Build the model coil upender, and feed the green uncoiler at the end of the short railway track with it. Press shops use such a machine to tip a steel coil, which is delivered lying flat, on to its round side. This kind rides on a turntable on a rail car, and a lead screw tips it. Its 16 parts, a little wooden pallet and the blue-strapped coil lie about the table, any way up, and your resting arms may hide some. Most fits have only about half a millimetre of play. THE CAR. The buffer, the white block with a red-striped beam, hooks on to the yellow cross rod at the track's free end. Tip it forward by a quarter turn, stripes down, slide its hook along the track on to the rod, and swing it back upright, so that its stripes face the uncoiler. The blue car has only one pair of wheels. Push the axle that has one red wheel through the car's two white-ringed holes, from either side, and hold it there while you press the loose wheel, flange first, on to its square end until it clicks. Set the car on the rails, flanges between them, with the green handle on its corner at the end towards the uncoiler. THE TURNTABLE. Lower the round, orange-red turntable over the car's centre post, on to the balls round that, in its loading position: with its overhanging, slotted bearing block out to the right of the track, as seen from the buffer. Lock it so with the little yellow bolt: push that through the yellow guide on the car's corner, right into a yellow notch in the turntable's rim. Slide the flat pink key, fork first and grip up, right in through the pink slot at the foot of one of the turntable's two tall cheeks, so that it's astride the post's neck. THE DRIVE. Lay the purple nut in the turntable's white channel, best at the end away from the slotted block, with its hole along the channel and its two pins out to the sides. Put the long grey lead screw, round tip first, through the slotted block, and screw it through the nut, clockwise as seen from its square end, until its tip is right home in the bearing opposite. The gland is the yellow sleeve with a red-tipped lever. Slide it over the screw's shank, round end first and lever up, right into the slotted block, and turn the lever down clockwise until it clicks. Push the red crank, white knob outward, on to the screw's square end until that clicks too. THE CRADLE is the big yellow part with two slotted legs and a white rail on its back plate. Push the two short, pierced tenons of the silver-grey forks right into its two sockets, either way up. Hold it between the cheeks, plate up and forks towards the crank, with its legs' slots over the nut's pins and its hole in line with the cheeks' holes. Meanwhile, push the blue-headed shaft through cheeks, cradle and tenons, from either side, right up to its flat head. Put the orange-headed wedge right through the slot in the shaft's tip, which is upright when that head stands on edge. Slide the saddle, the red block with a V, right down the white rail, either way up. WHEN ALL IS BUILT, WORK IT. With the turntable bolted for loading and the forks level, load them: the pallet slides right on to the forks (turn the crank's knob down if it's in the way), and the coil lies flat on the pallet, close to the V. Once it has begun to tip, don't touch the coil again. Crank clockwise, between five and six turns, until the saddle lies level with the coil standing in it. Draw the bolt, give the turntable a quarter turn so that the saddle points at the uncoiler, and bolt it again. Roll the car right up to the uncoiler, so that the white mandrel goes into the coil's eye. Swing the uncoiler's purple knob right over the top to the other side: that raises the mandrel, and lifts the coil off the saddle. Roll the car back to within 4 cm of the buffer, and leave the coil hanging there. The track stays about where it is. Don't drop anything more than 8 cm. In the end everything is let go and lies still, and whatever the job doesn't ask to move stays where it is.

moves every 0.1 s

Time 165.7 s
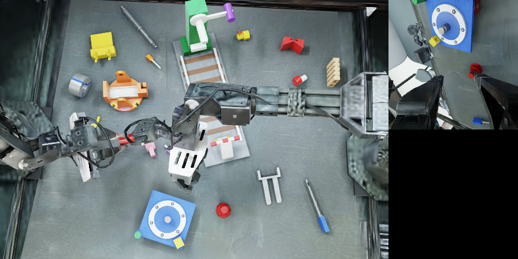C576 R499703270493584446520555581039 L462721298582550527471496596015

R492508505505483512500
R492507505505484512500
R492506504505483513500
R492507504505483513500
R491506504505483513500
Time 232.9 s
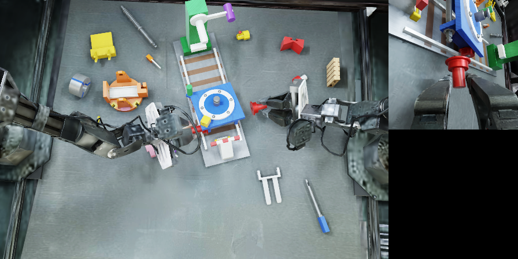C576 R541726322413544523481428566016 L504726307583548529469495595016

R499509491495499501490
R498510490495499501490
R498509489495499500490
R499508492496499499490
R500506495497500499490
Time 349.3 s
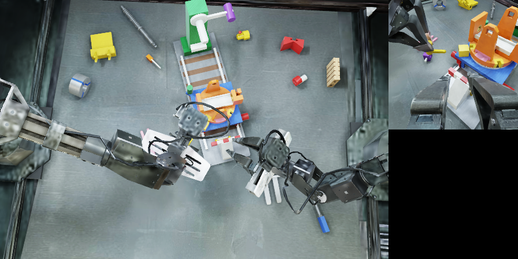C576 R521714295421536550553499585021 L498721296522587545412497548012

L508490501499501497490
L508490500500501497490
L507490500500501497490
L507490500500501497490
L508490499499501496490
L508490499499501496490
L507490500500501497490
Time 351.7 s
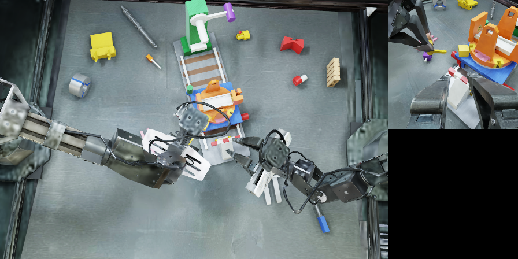C576 R521714295421536550553499585021 L498721296522587544413497548012

L507489500500501497490
L506491501
L506491501
L512486499501501494490
L516481498502501492490
L516482499501501492490
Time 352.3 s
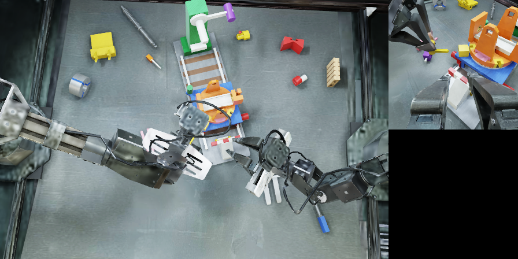C576 R521714295421536550553499585021 L499720297524586546412498548012

L514485499500501494490
L512487500499501495490
L511488502499501496490
L509491503500501497490
L507494505
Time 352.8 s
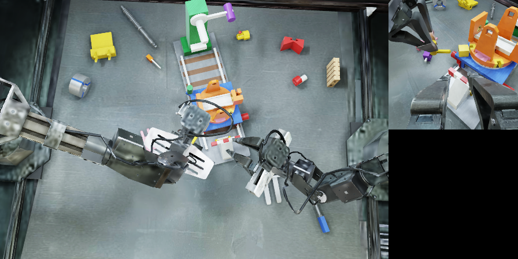C576 R521714295421536550553499585021 L500719297525585546412500548012

L506493504500500498490
L506495505500500499490
L504497506
L505495505
L505494503
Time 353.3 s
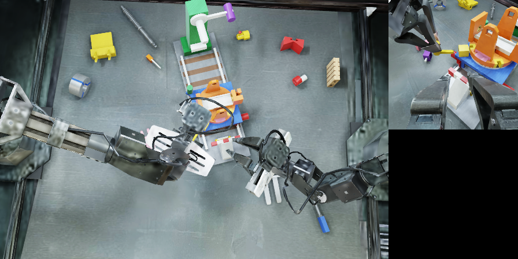C576 R521714295421536550553499585021 L501720299524585546412499548012

L505494502
L505493501
L504494501
L504493502
L504493502
L504493501
L504493502
L504493502
L504493501
L504493501
L504493502
L504493501
L504494501
L504494501
L504494501
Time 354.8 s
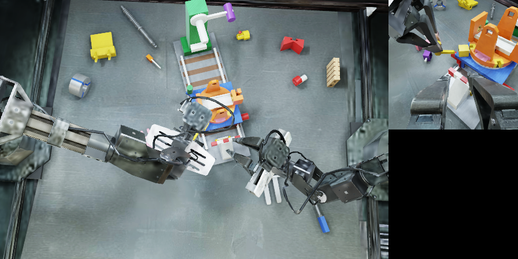C576 R521714295421536550553499585021 L501720300525585546412499548012

L503494500
L503494499
L502495499
L502496499
L502496500
L502496499
L502496499
L502496499
L502496499
L501496499
L501497499
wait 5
L501499503
L503500505
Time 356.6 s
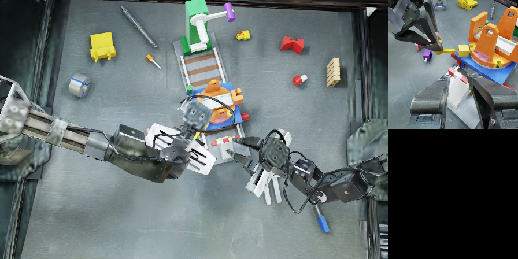C576 R521714295421536550553499585021 L502719300526585546413500548012

L504500507
L504501508501500501490
L504502509
L504504508
L505503509
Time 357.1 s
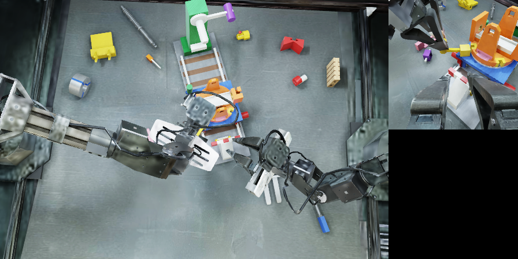C576 R521714295421536550553499585021 L503718302526585546413500549012

L504504511
L500500500
L500500500
hold
hold
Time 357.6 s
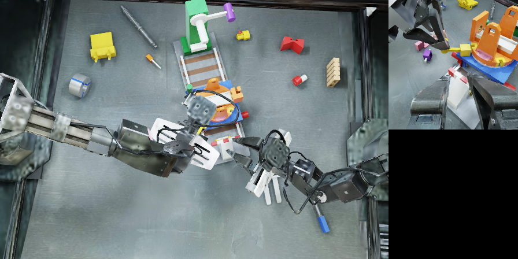C576 R521714295421536550553499585021 L503718302525585546413500549012

hold
L501502500
L501504500
L501504501
L501504502
L503504504
L503504506
L504503508
L505502510
L504502508
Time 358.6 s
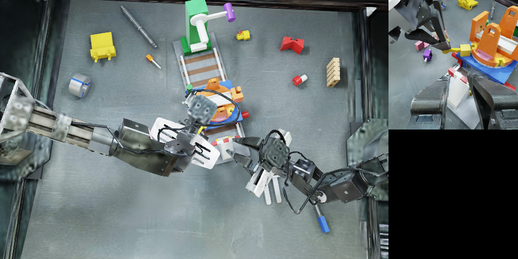C576 R521714295421536550553499585021 L503718303525585546413499549012

L504502508
L505502508
L504502508
L504502507
L504503507
L504503507
L504503508
L502503508
L501502507
L500502507
L499502507
L499502507
L499502507
L500502507
L500502507
L499502507
L500502507
L499502507
L499502507
L499502508
L499502507
L499502508
L499502507
L498502507
L497502506
L496502506
L495503506
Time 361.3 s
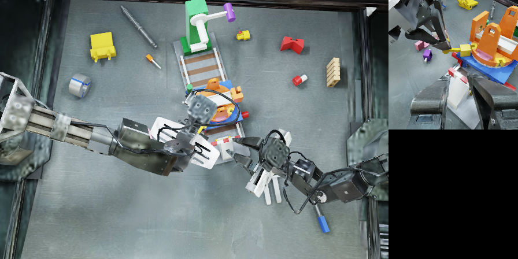C576 R521714295421536550553499585021 L504718303526585546413500549012

L495503505
L496502506
L496502506
L496502505
L496502505
L496502505
L496502505
L496502505
L497501504
L496502505
L496502505
L496502504
L497501504
L496502505
L496502505
L496502505
L496502505
L496502504
L496501505
L496503505
L496502505
L496502505
L496502505
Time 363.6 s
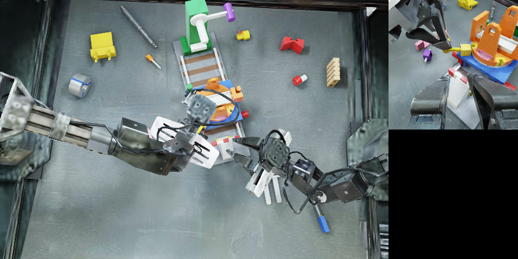C576 R521714295421536550553499585021 L503718303526585546413500550012

L496502505
L496503505
L497502504
L496502503
L497501502
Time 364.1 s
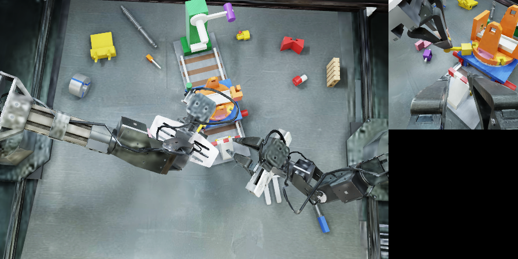C576 R521714295421536550553499585021 L503718304526584547413500549012

L497501502
L497503500
L498501500
L498501501
L498502500
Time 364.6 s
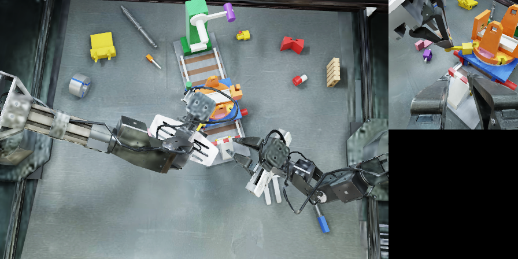C576 R521714295421536550553499585021 L503718304526584547413500549012

L498502500
L499502500500500499490
L499503500502500499490
L500503500503500498490
L501504499504501498490
L501504497504501499490
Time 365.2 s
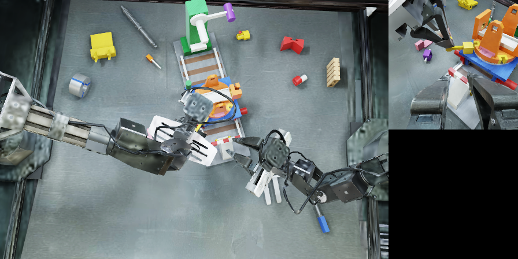C576 R521714295421536550553499585021 L503718305528582550412501548012

L502504498504501499490
L502504498503502500490
L502503499503502500490
L502504499
L503504499
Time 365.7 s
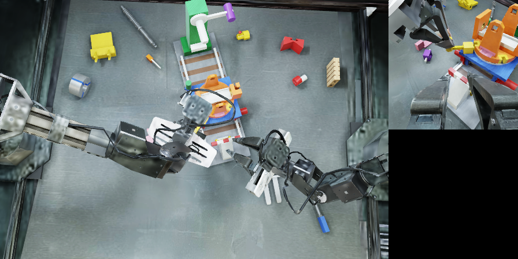C576 R521714295421536550553499585021 L503718305529581552412501548012

L502504500
L503503500
L503503501
L504504502
L504504503
L504504503
L505503504
L505503504
L505503503
L505503503
L505503503
L505503503
L504504503
L505503504
L505503503
L503504502
L501505501
L501505501
L500506501
L500505500
L500505501
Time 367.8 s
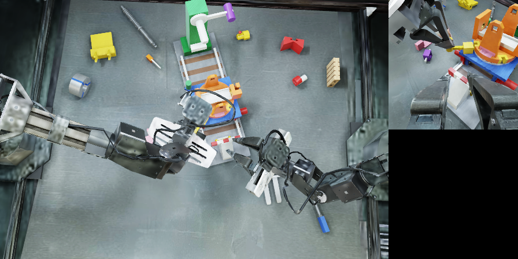C576 R521714295421536550553499585021 L503718305529580552413500549012

L500506501
L501505500
L500505501
L501505500
L501506500
L500505500
L500505501
L500505501
L501506500
L500505501
L501505500
L500505501
R503502513497497494525 L501505501
R505504527494494488525 L501505500
R511501537492492486514 L500505501
